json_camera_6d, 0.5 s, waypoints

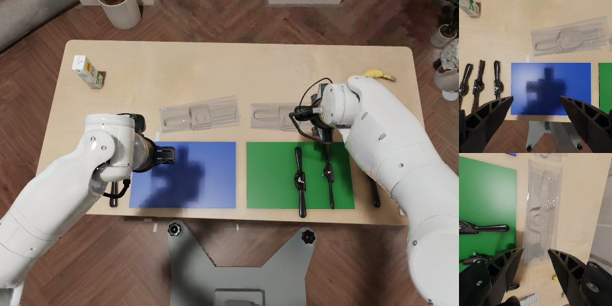R 235 -95 790, -1 0 100, -3 -100 0, 44. L -195 14 724, 2 9 100, 100 0 -2, 79. Camera 854, -1 -29 -96
{"right": {"position": [0.235, -0.095, 0.790], "rotation": [-0.999, 0.031, -0.009, -0.031, -1.000, -0.003], "gripper": 0.044}, "left": {"position": [-0.195, 0.014, 0.724], "rotation": [0.005, -0.996, 0.086, 1.000, 0.003, -0.020], "gripper": 0.079}}

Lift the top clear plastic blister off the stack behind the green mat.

{"right": {"position": [0.241, -0.091, 0.847], "rotation": [-0.999, 0.026, 0.026, -0.026, -1.000, -0.013], "gripper": 0.043}, "left": {"position": [-0.195, 0.014, 0.724], "rotation": [0.005, -0.996, 0.085, 1.000, 0.004, -0.020], "gripper": 0.079}}
